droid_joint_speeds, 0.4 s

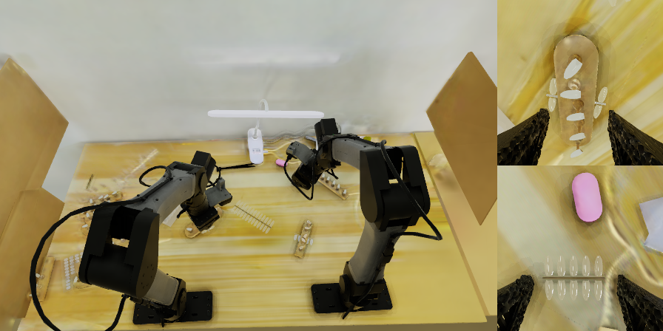R joints 4 108 64 -31 -18 -47, 375 -155 20, 22 32 -92, 80 -60 -2, 81. L joints -17 88 50 -52 0 37, 229 161 35, -1 0 -100, -81 -59 0, 57. Camera -104 35 828, 54 -2 -84, -5 -100 -1

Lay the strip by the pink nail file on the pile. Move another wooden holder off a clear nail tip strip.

[0.00, 0.01, -0.01, 0.02, 0.00, 0.00, 0.13, 0.00, 0.01, -0.02, 0.03, 0.00, 0.00, 0.40]
